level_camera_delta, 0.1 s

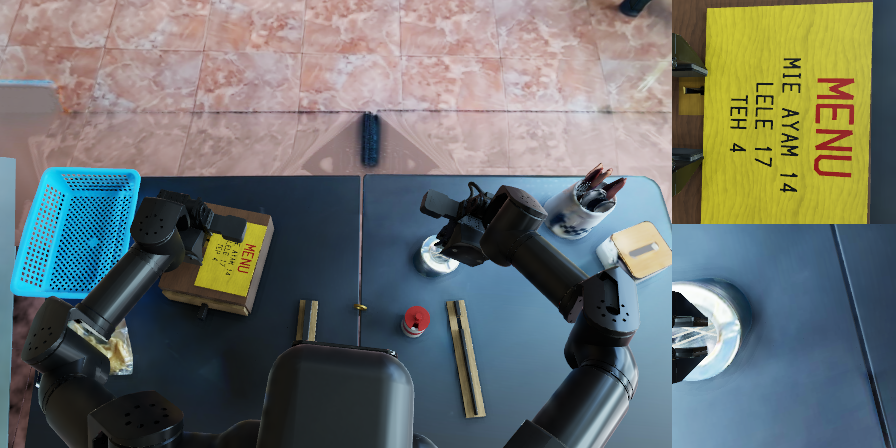R 265 1168 467, -30 95 8, 28 0 96, 14. L -311 1162 454, 0 100 1, -22 1 -98, 56. Camera 1257, 1 92 40, 100 -1 0

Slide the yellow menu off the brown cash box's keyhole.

R500500500500500500501 L510504494499501500499
